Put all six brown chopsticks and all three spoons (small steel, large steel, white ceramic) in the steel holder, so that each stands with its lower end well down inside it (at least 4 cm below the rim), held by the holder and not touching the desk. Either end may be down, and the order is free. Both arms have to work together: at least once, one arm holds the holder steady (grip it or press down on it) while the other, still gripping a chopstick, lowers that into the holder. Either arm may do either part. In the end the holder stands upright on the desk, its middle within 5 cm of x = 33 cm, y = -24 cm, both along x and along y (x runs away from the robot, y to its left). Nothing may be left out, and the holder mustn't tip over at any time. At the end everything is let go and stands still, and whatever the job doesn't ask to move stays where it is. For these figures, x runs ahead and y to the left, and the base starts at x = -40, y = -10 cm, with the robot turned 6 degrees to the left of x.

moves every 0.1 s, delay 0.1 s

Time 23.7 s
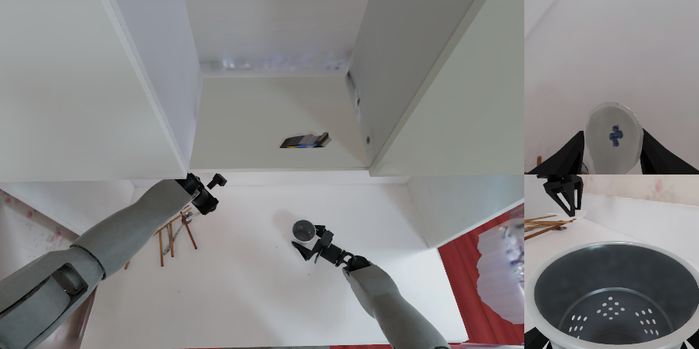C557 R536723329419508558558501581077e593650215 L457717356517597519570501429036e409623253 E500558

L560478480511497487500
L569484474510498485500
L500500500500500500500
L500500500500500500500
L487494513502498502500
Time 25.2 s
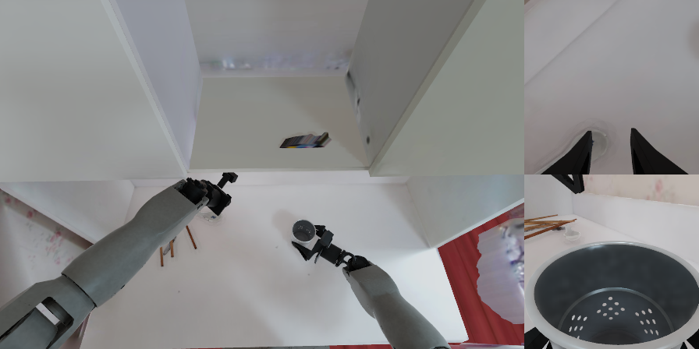C557 R536723329419508558558501582077e593650215 L473706353529589535574502433031e406627243 E500558

hold
L497504500499506501510
L495507499497513503510
L489506501497518505518
L478504508498519506513
L477503510498520506518
L480504509498520507511
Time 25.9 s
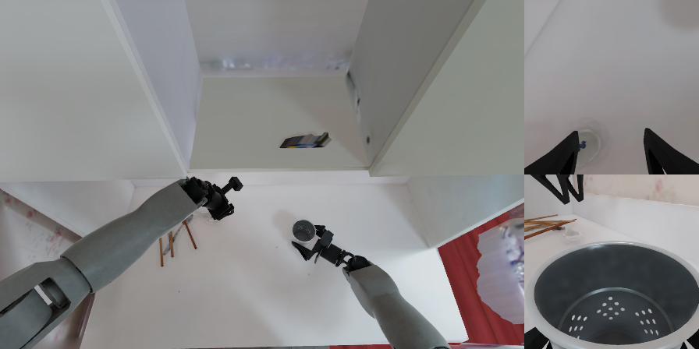C557 R536723329419508558558501582077e593650215 L473710349533592519552499414054e404621251 E500558

L485505507499521507514
L487506505498521507509
L488507505499521507510
L489506506500521507506
L494506505500522506500
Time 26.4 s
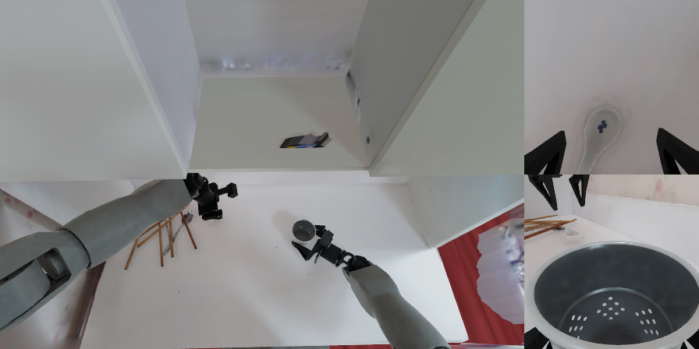C557 R536723329419508558558501582077e593650215 L465715349525597504517500401074e404613262 E500558

L496507504499522506500
L495511503500521506500
L492515504501520507500
L490521501501512504500
L491526500500505502500
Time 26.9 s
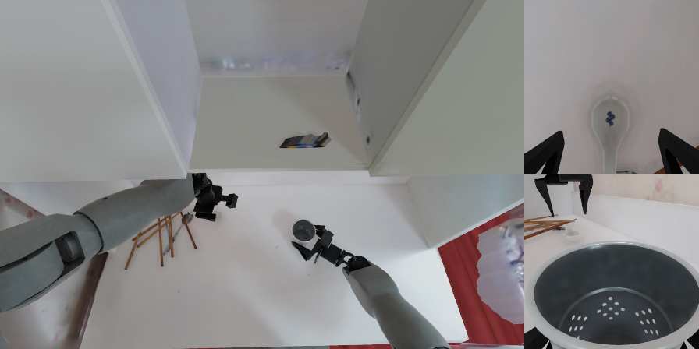C557 R536723329419508558558501582077e593650215 L462720349514599497480499402075e407611269 E500558

L494519499
L498510498
L501504498
L502502499
L502502499
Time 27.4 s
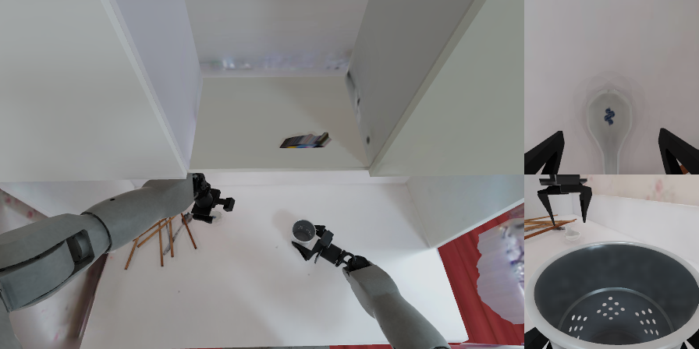C557 R536723329419508558558501582077e593650215 L459725350513599496478499402075e410612270 E500558

L501502499
L501502499
L500502499
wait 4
L500508504501498499500
L499515507501495499500
L500518503500496500500
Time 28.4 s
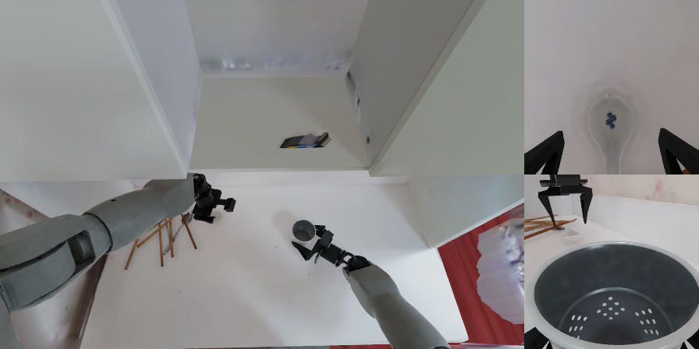C557 R536723329419508558558501582077e593650215 L460727350514599497479500402075e411613270 E500558

L500517499
L500514499
L502512501
L500511501
L499510500
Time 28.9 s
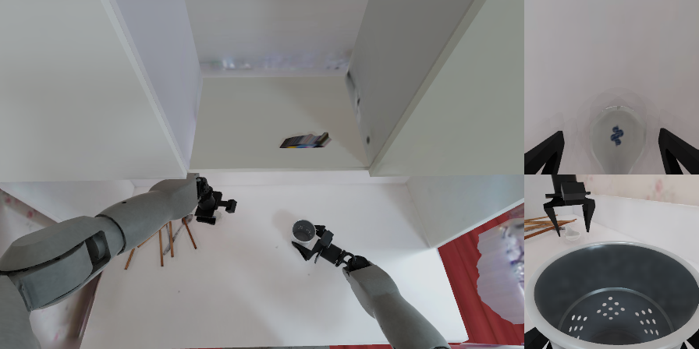C557 R536723329419508558558501582077e593650215 L460733351514599498482501402075e416616270 E500558

L499508499500500500493
L499507498500500500493
L499505498500499500478
L499503499500499500483
L499502500500500500483
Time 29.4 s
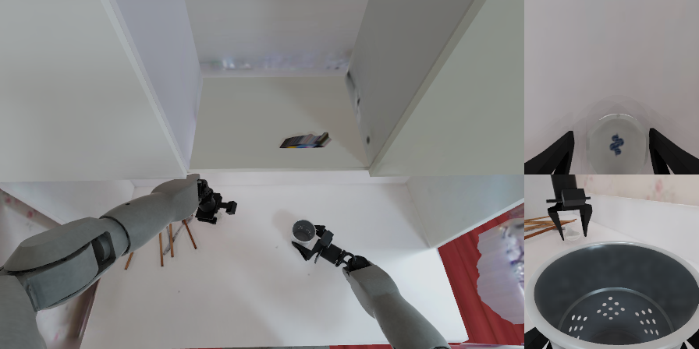C557 R536723329419508558558501582077e593650215 L460735351514599498482501402054e418617270 E500558

L499501500500500500494
L499501501500500500486
L499501501500500500487
L499500501500500500488
L499501500500500500488
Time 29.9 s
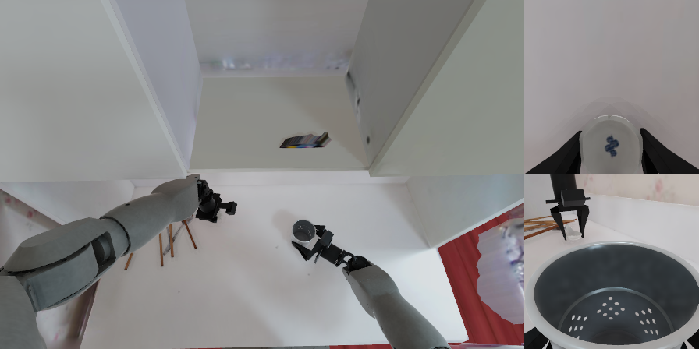C557 R536723329419508558558501582077e593650215 L460735351514599498482501402044e417617270 E500558

L499501500500500500488
hold
L499487500500500499490
L500474500499500498490
L506459500499497495490
L508450505500494493490
L523453504500489489490
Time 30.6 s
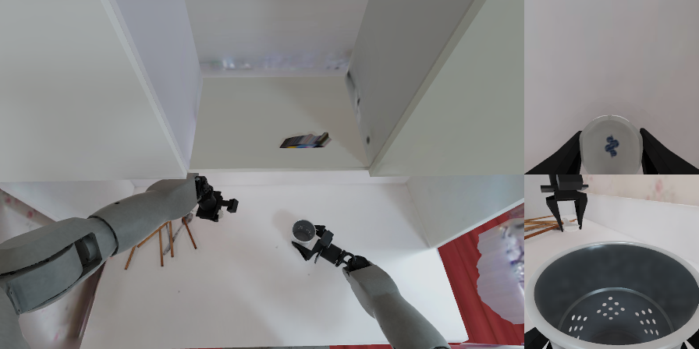C557 R536723329419508558558501582077e593650215 L463726349519598496484500401044e412615269 E500558

L537463500499485487490
L545474496499482485490
L551482489499483484490
L548487486499483485490
L545486487500482486490e504525471
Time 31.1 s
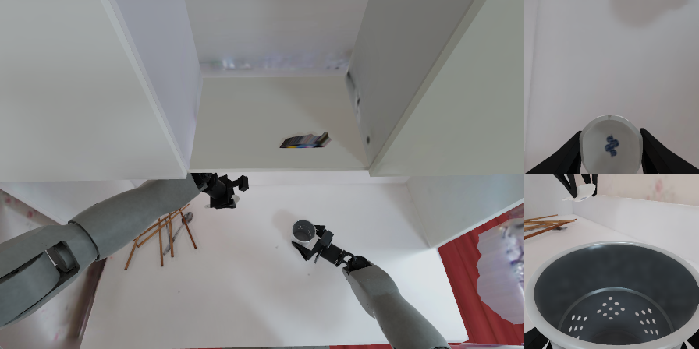C557 R536723329419508558558501582077e593650215 L482707352543590507513501401044e406615263 E500558

L543484488502482485490e505528467
L545483488503480484490
L549485481503480483490
L549487478504481484490
L545488477505483486490
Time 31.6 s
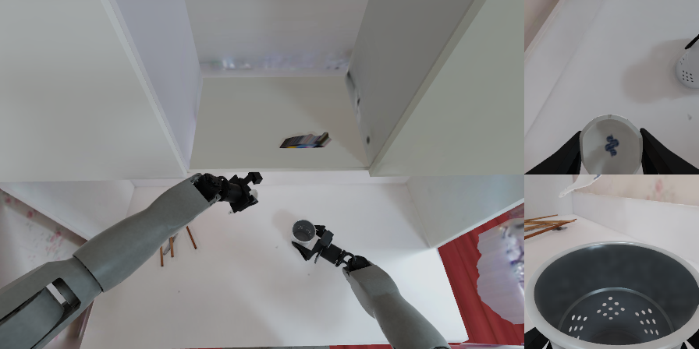C557 R536723329419508558558501582077e593650215 L500696351557576530545501411044e408625249 E500558

L532494481503489491490
L532490482504489490490
L532484487507485489490
L524489489505489492490
L533493478504491491490
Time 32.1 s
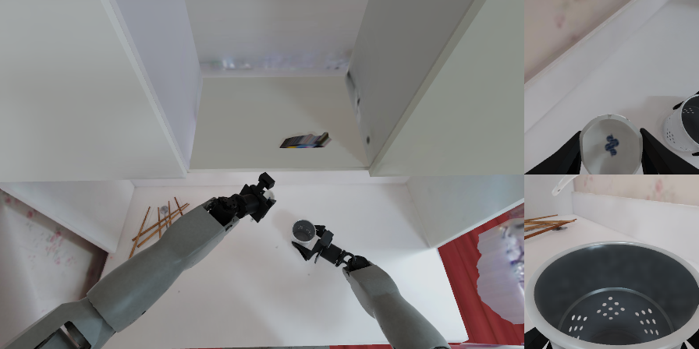C557 R536723329419508558558501582077e593650215 L513689346559561553566501425044e415636233 E500558

L539490482508487489490e534526461
L544485485512482487490e545529456
L562493483513489485490
L569499487514494484490
L554503500512497489490
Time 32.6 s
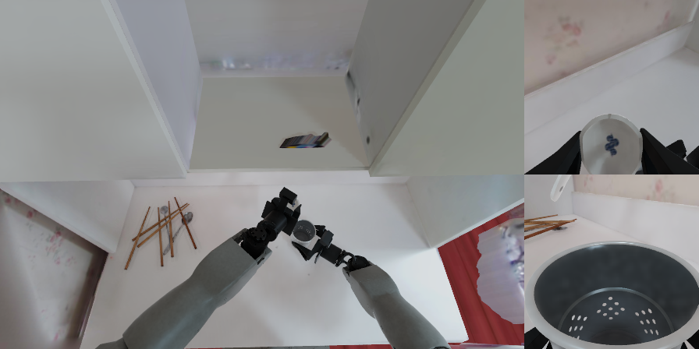C557 R536723329419508558558501582077e593650215 L534684339556538574580499440044e431645219 E500558

L536502510510498492490
L518500509506500496490
L506498506
L500499503
hold
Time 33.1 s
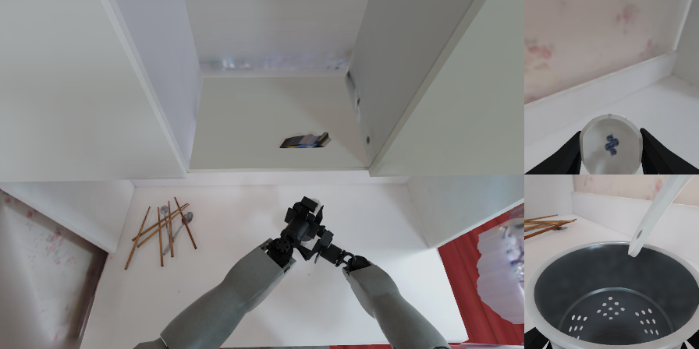C557 R536723329419508558558501582077e593650215 L547685340557524578581497442044e444649219 E500558

hold
L496508497501499500506
L493516492
L491528488
L489539484
L490539485
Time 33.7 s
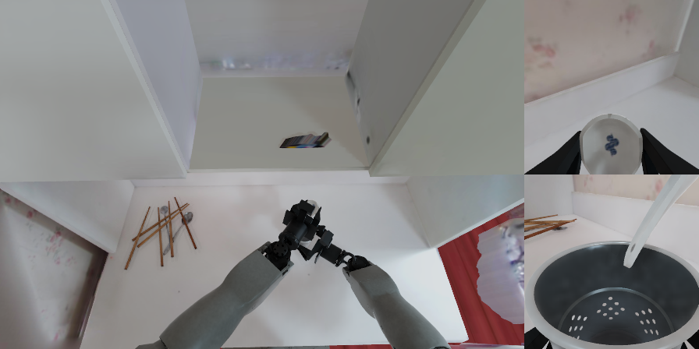C557 R536723329419508558558501582077e593650215 L545689339556522580582498443045e444649218 E500558

L494533487
L496528490
L497526491
L499517494500500500514
L503508496500501500513
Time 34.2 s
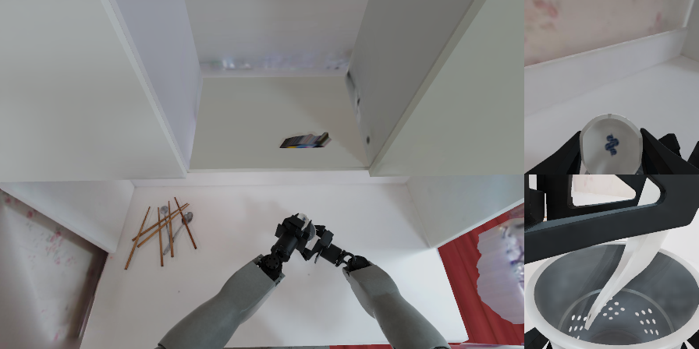C557 R536723329419508558558501582077e593650215 L540704335555523580582499443046e444649216 E500558

L504503497500501500509
L503502498
L496494488
L489486479
L474480469498500500500
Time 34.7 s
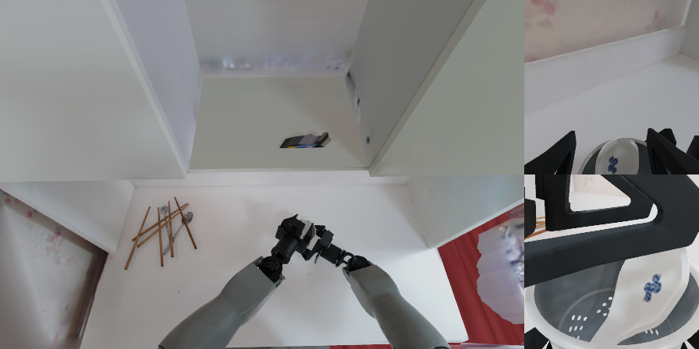C557 R536723329419508558558501582077e593650215 L540702333556522580582498442056e442649214 E500558

L457487464496498503500e458489461
L440499478492496506500e459487467
L435509492489495507500
L436513502488495507495
L434510509489494507495
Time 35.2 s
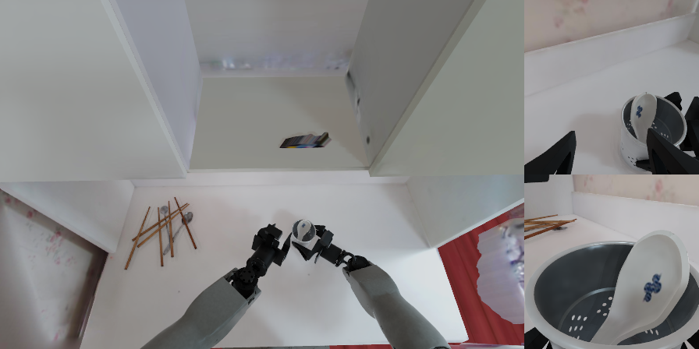C557 R536723329419508558558501582077e593650215 L517699324550535579585498447056e426644202 E500558

L436509509489495507492
L437511507489495507495
L437513506488495507495e478489497
L438513506488495506500e481490498
L439512507488494506500
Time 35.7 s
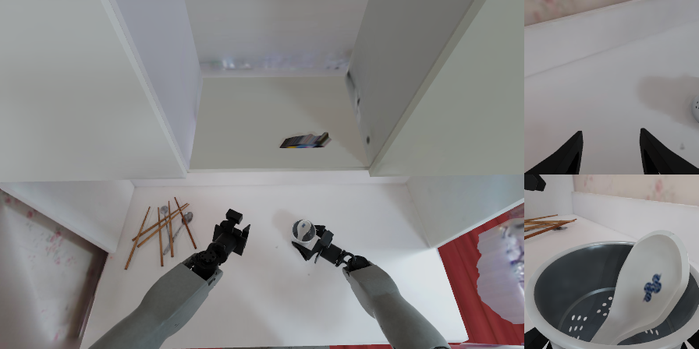C557 R536723329419508558558501582077e593650215 L485702331537555575590499457045e412637202 E500558

L438512508488495506500
L437512510488495505500
L436513512488495505500
L434511515489494506495
L436510516489495505495e490494515
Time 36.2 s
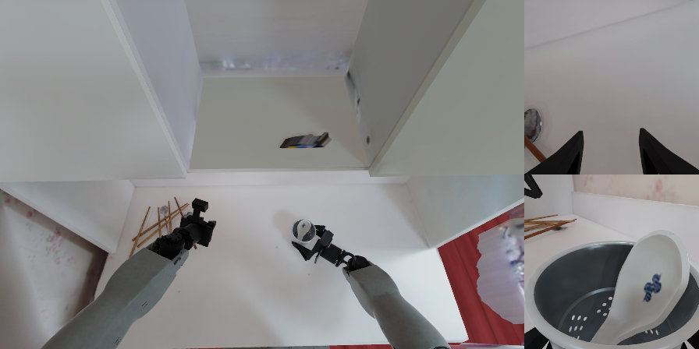C557 R536723329419508558558501582077e593650215 L456708335525573564594498466043e404632206 E500558

L437511516489495504500e492495517
L437512515489494504500
L437511515489494504500
L436510516489494504500
L435510518489494504500
